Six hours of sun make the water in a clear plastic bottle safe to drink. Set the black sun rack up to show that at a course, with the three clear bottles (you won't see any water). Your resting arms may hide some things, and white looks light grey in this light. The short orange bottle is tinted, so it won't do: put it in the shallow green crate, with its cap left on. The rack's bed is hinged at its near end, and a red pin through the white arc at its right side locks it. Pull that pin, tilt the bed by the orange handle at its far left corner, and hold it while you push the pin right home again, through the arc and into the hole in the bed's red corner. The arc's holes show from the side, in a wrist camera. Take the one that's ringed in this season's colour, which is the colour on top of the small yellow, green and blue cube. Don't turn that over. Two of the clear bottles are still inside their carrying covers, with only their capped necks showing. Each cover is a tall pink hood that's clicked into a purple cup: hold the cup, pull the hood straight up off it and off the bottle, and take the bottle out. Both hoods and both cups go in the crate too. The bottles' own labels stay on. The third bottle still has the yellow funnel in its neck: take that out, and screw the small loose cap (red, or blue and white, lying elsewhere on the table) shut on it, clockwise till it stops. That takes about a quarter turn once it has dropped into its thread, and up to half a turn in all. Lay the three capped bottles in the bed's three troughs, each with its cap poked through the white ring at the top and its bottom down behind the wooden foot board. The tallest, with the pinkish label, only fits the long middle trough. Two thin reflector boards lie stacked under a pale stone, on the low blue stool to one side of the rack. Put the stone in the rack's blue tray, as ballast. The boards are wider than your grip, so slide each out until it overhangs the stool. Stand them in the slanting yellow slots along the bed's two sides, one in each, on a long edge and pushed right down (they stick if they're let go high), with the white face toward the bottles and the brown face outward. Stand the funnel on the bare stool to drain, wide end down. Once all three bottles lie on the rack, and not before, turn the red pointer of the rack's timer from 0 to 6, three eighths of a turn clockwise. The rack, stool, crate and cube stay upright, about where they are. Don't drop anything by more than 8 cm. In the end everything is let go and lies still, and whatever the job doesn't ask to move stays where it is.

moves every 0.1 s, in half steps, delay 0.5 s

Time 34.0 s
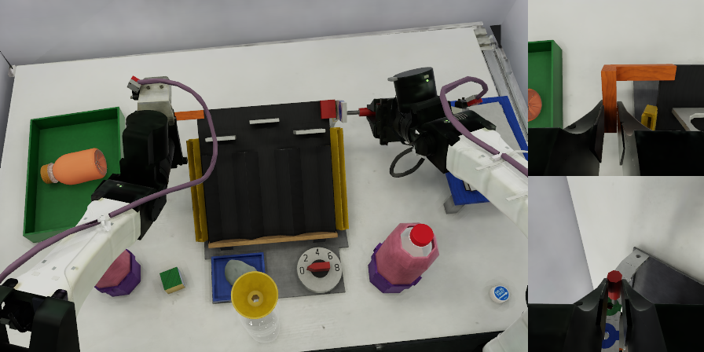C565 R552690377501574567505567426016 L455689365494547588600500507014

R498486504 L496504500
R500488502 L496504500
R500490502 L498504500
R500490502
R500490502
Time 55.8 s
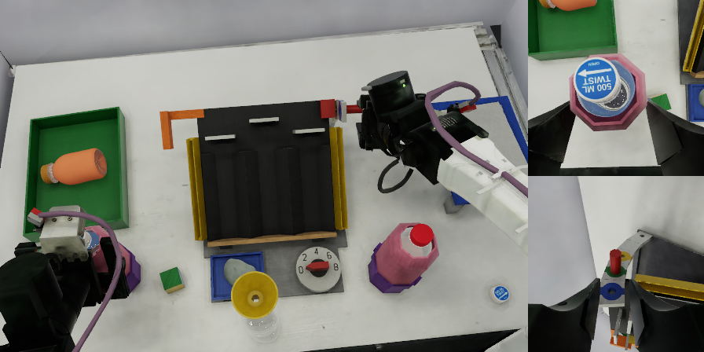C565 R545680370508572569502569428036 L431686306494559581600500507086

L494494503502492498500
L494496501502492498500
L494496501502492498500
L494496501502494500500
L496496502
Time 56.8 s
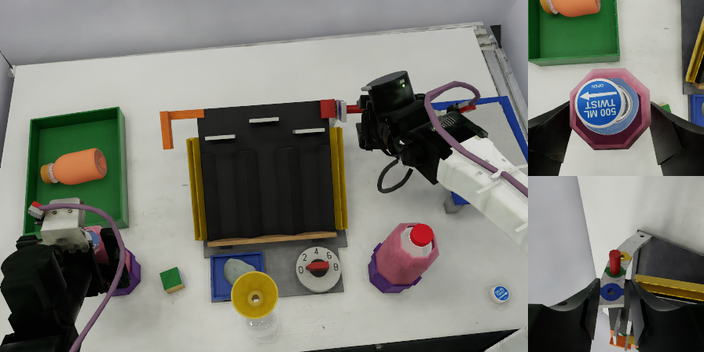C565 R545680370508572569503569428036 L430687309492557582599500510086

L500498500500500500460
L500500500500500500460
L500500500500500500460
hold
hold
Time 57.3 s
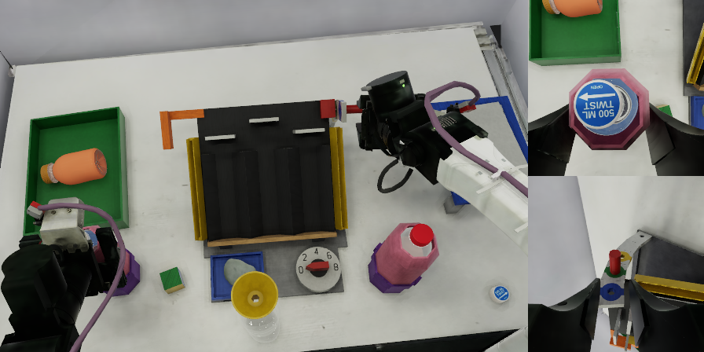C565 R545680370508572569503569428036 L430686309491557582599500511075

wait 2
R488492495504490498500 L500482498
R477482488507480495500 L500462498
R463470472513462489500 L502436498
R450450461520448484500 L502414498500502500490
R435432447530430479500 L515390495500512500490
R424414440538418478500 L525382488498520500490
R398412436546406478540 L546380480496536502490
R384416434550400479540 L563382474494548501490
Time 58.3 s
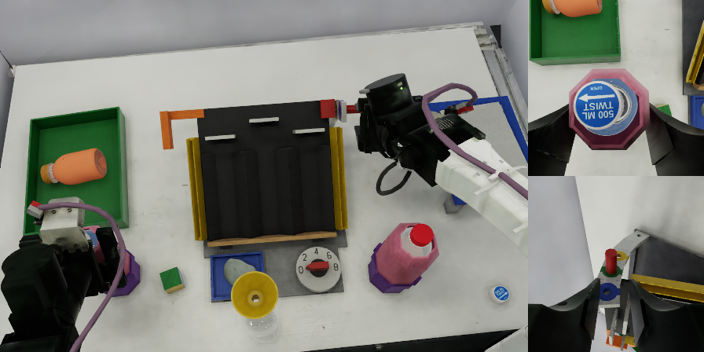C565 R543682369507572569506569428036 L430685309491557582599500511075

R395430445555404477539 L578394467490560501490
R398436452558406478513 L586404462490566503490
R396440454562406482508 L580424462490562503490
R392440453566404486500 L572442461490558503490
R392436453569404493500 L556462465490546501490
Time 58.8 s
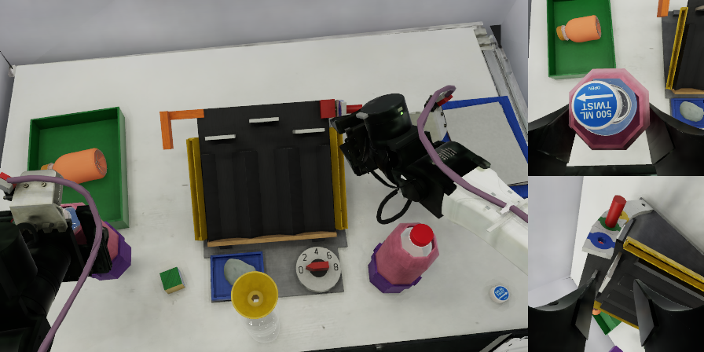C565 R529676356482562576546574451074 L433659310498553585600500502075

R390434453573406497500 L543474470492536501490
R390440449574406499500 L535484475494528499490
R389454445574406501500 L528486479496522500490
R391456441576406506500 L522488482498518500490
R394450437579406512500 L517488486500514500490
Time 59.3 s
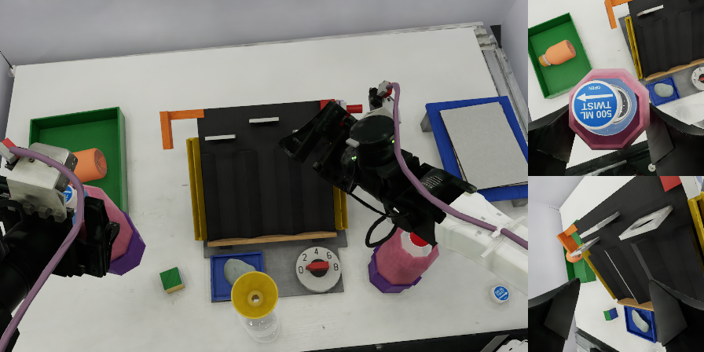C565 R514675347451550572569573496086 L444642307521555581597501474075

R398452432581406516500 L515490487500512500490
R403450426582406520500 L513490489500512500490
R405450422582406526500 L513490491502510500490
R406444418583406532500 L511488491502510500490
R410440415583410536500 L509492493502508500490
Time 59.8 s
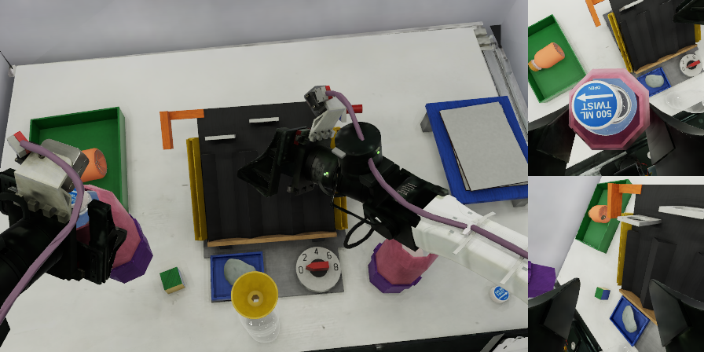C565 R495672338419531550556563554086 L448640306529558577594500465075

R415444409580412540500 L507494495502506500490
R424446412570424539500 L504498496
R431452421563436536500
R446454440547454531500
R456456457538468526500
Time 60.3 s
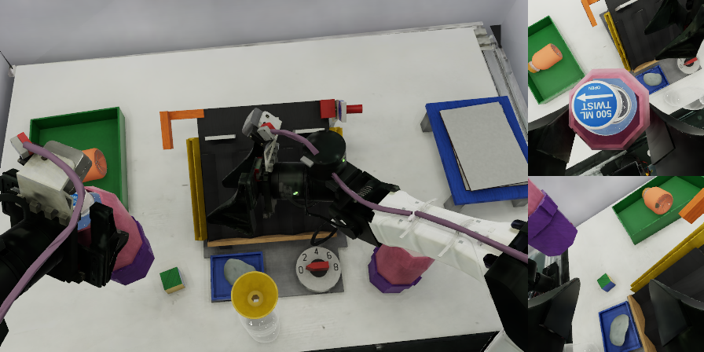C565 R477676324401514503508537592086 L449639304532557576592500461075

R468456477526480521500
R475460487521488516500
R484462494515492514500
R488464499513494511500
R492466501511496511500
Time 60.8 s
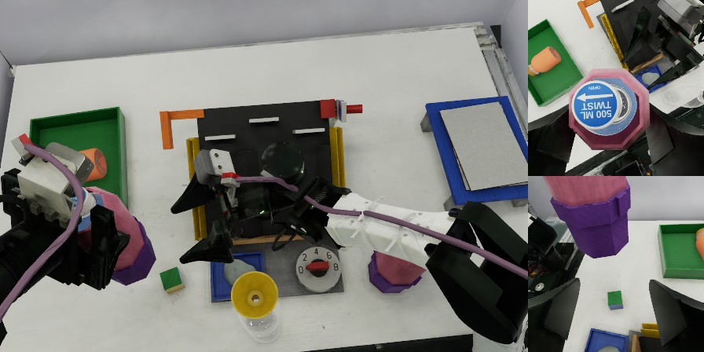C565 R464676310405504470470511595086 L450639304533557575592500460075

R492466503511496511500
R492466503511496511500
R492466501511496511500
R494470501509496509500
R496480500507496507500
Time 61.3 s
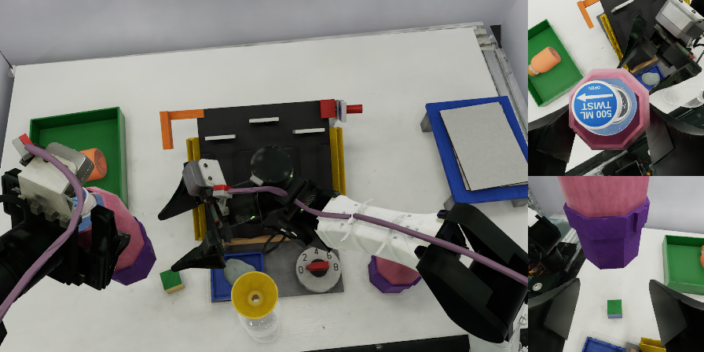C565 R462675308406503467467507594086 L450639304533557575591500460075

R500490498
hold
hold
hold
hold
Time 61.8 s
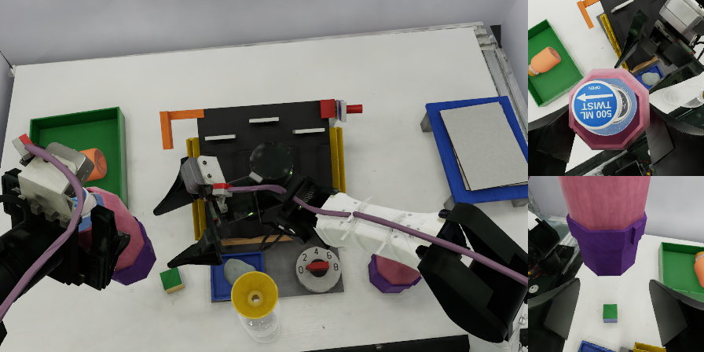C565 R461671308406501466466502594086 L450639304533557575591500460075

hold
R491500493496500500500
R479500484494498499500
R464502474492496497500
R455506469490496497500
R450508473490500495500
R450510481490504495500
R454508493492508495500
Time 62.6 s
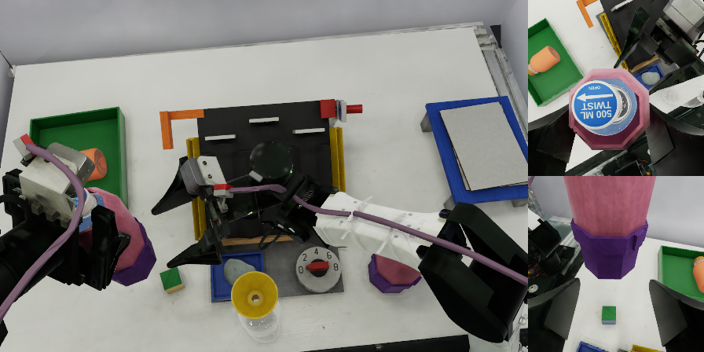C565 R460670308407500464464500593086 L450639304533558575591500460075

R460506496492508495500
R470506495492506495500
R476510498493506493500
R486512503493506493500
R489514505493506491500
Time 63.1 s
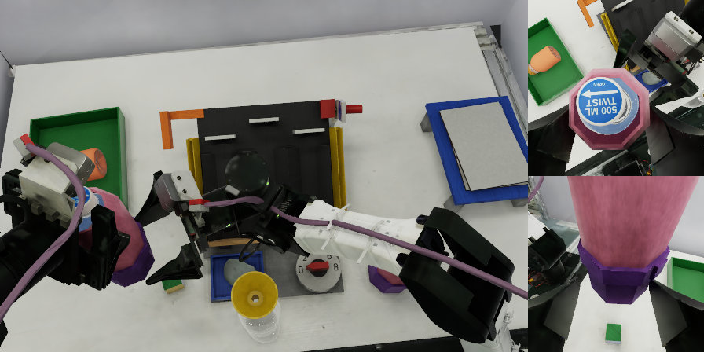C565 R451670302408498460460499592086 L449639304532558575592501460075

R493514505493506491500
R495514506493506491500
R495514506493506493500
R495512506493506493500
R495512506495506493500
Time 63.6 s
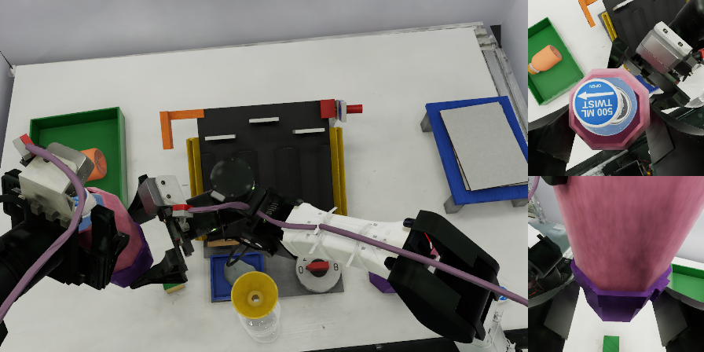C565 R448670300409497460460498592086 L449639304532558575592501460075

R498510504494504495500
R498506504
hold
hold
R500496500
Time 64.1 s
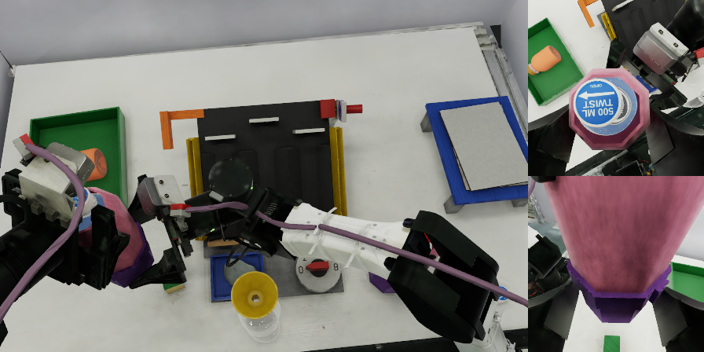C565 R447670300408498461461500592086 L449639304532558575592501460075

R500494500
R502494500
R502494500
R502496500
R502496500
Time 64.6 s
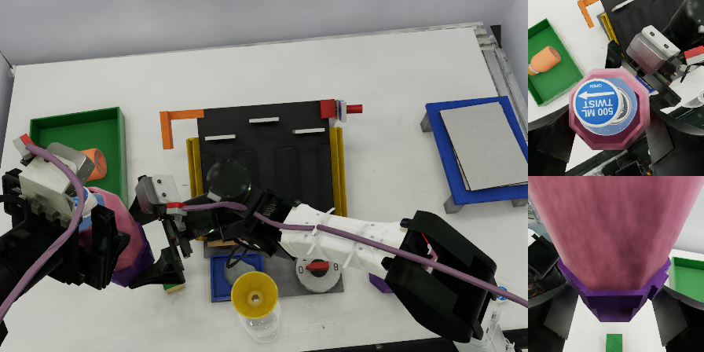C565 R447672301407500463463504593086 L449639304533557575592500460075

R502496500
R502496500
R500496500
R502496500
R500496500
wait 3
R500498500502500500460
R500498500500500500460
R500498500500500500460
R500498500500500500460
R500498500500500500460
hold
